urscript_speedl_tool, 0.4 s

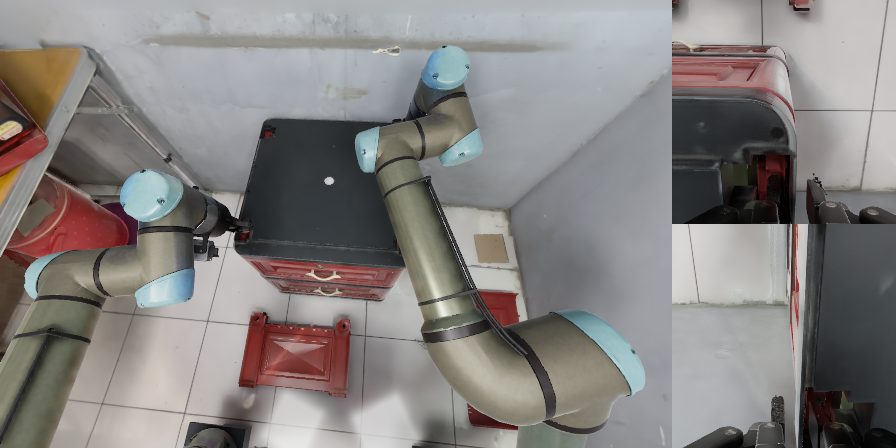R 187 643 550, 2 95 32, -100 -1 10, 19. L -275 644 283, 1 97 25, -100 -1 9, 20. Camera 1135, -4 91 41, 100 4 0

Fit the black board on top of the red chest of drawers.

speedl(in_tool([0.003, -0.001, -0.080, 0.00, 0.00, 0.00]), a=5) # right
rq_move(199) # right
speedl(in_tool([0.002, 0.001, -0.083, 0.00, 0.00, 0.00]), a=5) # left
rq_move(200) # left
